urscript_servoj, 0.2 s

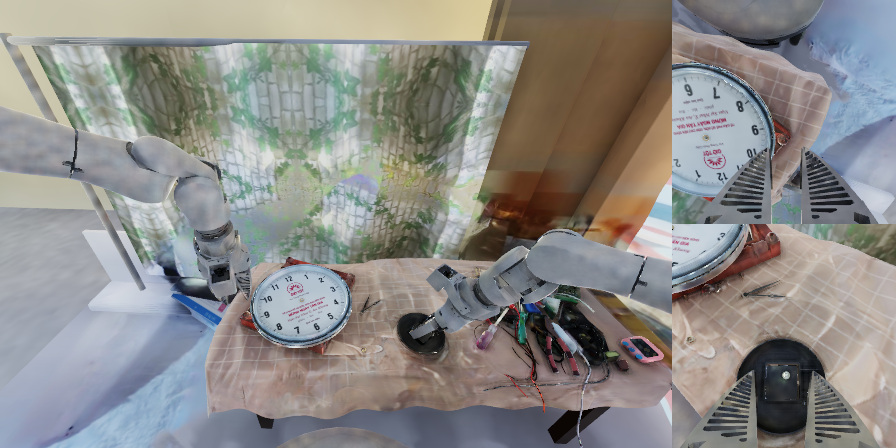R joints 0 -71 -68 -113 75 -55 -4, 508 -217 39, 33 26 -91, 63 -78 0, 69. L joints -72 54 143 -109 13 -16 -54, 504 270 152, 19 7 -98, -34 94 0, 39. Base. Camera 41 26 674, 84 0 -55, 0 -100 1
servoj([0.0010, -1.2327, -1.1912, -1.9681, 1.3172, -0.9540, -0.0707]) # right
rq_move(107) # right
servoj([-1.2647, 0.9372, 2.4952, -1.9026, 0.2245, -0.2822, -0.9450]) # left
rq_move(173) # left
set_base([0.000, 0.000, 0.0000])

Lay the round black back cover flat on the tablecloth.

servoj([-0.0112, -1.2223, -1.2010, -1.9508, 1.2977, -0.9354, -0.0648]) # right
rq_move(106) # right
rq_move(170) # left
set_base([0.000, 0.000, 0.0003])
